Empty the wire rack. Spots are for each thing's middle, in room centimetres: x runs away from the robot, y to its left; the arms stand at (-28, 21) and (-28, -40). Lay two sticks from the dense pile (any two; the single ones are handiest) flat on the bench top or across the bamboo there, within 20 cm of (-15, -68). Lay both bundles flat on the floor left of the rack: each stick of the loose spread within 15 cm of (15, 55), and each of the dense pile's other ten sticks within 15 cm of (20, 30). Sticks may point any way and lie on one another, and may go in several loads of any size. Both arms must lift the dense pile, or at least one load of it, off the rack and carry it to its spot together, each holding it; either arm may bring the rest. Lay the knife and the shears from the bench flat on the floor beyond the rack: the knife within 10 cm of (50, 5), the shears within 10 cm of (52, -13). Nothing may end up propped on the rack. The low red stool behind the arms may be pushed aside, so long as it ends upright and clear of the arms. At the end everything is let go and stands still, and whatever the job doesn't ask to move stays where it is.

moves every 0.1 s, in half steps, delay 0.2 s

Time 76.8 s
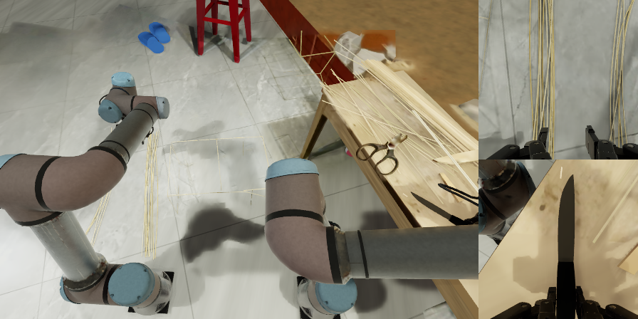C555 R644651305500600500564500577024 L385721422486598487403484482045

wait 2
R500490500
R500480500
R500458500
R500438500
R500428500
R500422500
R500440500
R500458500
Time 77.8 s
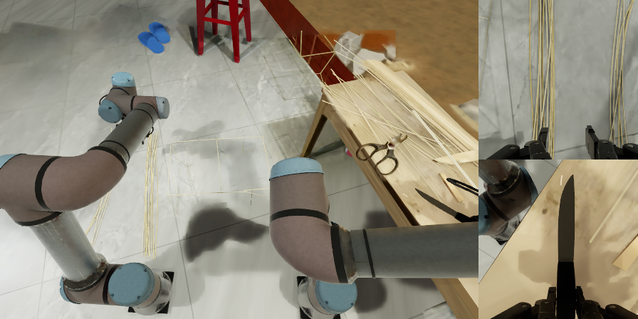C555 R644645305500600500564500576024 L385721422486598487403484482045

R500476500
R500486500
R500492500
R500496500
hold
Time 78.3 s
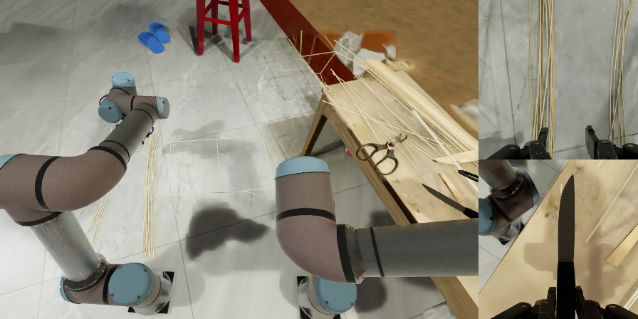C555 R644639305500600500564500576024 L385721422486598487403484482045

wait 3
R487494517498500502490
R474484534496500504490
R445478568493502509490
R421472598489504511490
R397470626485506515490
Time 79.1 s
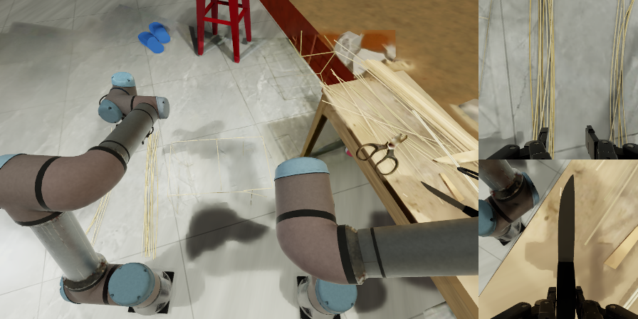C555 R643638307499600500564501577024 L385721422486598487403484482045

R378470647483508517490
R367470658481508519490
R360472667481508519490
R356476669481508519490
R352482669483508517490
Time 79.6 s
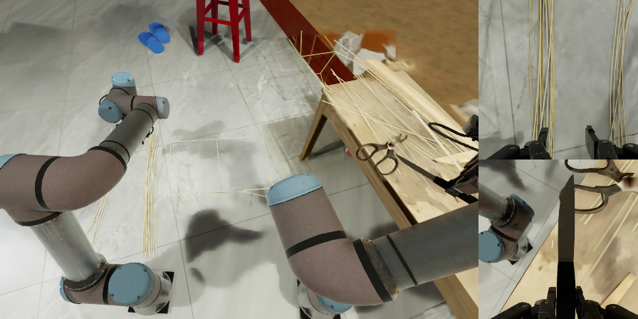C555 R628634326491599493566511574024 L385721422486598487403484482045

R348492667485508515490
R346500666487506513490
R341512664491506509490
R339522662492506507490
R337534658494504504490
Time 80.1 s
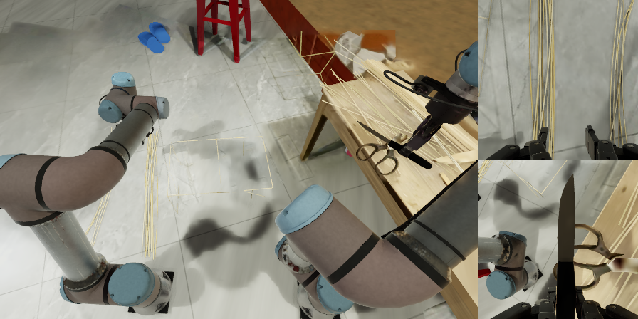C555 R607631351482597485568523570024 L385721422486598487403484482045

R337542654498504500490
R336552650
R336560646502502496490
R336568642503502492490
R336576640505502490490
